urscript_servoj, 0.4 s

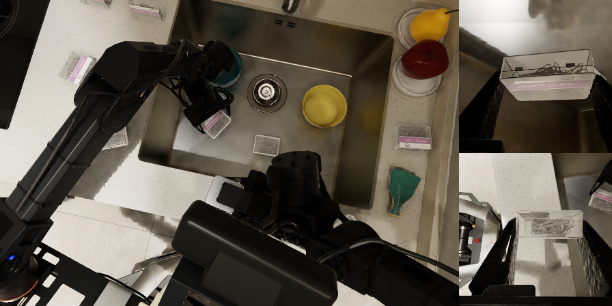R joints 55 104 -71 8 9 -48, 251 49 324, -6 69 -72, 100 9 0, 48. L joints -15 142 -117 41 -12 -75, 412 162 76, -16 -32 -93, 89 -46 1, 71. Camera 241 33 903, 14 7 -99, 45 -89 0
servoj([0.9546, 1.8210, -1.2462, 0.1365, 0.1522, -0.8358]) # right
rq_move(124) # right
servoj([-0.2617, 2.4799, -2.0404, 0.7168, -0.2179, -1.3123]) # left
rq_move(64) # left

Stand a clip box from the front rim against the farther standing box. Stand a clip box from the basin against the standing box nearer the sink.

servoj([0.9586, 1.8210, -1.2462, 0.1365, 0.1505, -0.8329]) # right
rq_move(156) # right
servoj([-0.2656, 2.4723, -2.0392, 0.7229, -0.2121, -1.3113]) # left
rq_move(107) # left
